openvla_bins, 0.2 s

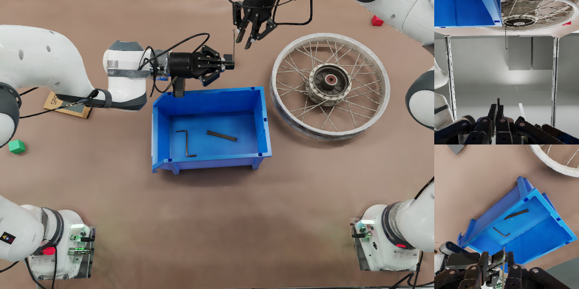R 77 -290 877, -30 66 69, 78 58 -22, 26. L 38 -234 906, 100 -2 0, -1 -94 33, 2. Camera 1065, -1 -33 -94

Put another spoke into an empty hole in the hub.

128 128 128 128 128 128 77 128 128 128 128 128 128 0
